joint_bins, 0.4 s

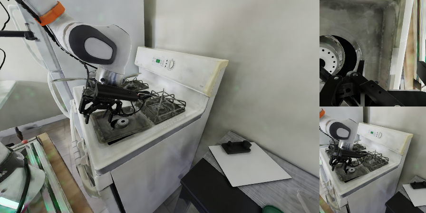R joints 21 -13 -27 -157 -2 123 -81, 275 -10 48, -39 9 -92, -89 20 40, 82. Camera 151 -411 353, 68 51 -53, 62 -78 5

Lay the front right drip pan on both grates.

128 127 129 127 128 128 128 235
